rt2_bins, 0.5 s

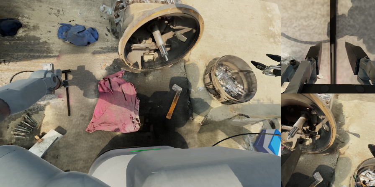R 419 -456 549, 75 30 -59, 37 -93 0, 101. L 429 437 60, 22 -5 -98, 10 -99 7, 37. Camera 150 196 1028, 22 -23 -95, -6 -97 22

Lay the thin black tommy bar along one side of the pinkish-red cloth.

0 128 128 128 128 128 128 0 128 126 122 128 128 128 162
